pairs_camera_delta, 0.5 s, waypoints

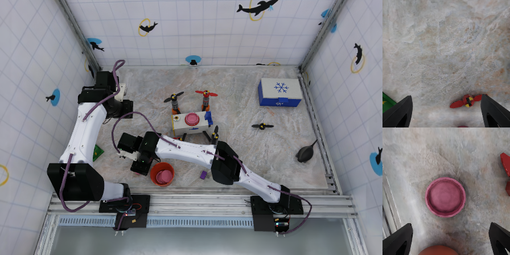R -205 149 928, -30 40 87, 25 -84 47, 70. L -272 -61 893, 2 9 100, 100 0 -1, 63. Camera 950, -2 -49 -87

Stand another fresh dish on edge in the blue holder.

R: position x=-20 y=+19 z=+33 rotation rx=+0.6 ry=-1.0 rz=-0.2 grip=+1 | L: position x=+0 y=+0 z=+0 grip=-1
